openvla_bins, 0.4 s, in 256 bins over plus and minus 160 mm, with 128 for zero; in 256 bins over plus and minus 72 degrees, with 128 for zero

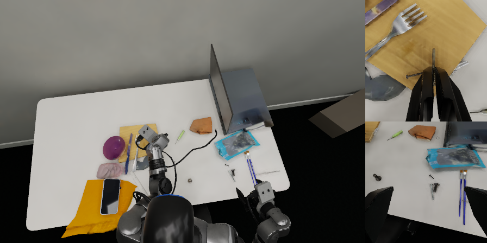R 244 240 797, -34 -45 83, 93 -32 21, 82. L -140 93 1006, -32 6 95, 65 -71 27, 3. Camera 1020, 1 -38 -93

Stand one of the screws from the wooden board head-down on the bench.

128 128 128 128 128 128 255 128 128 128 128 128 128 0
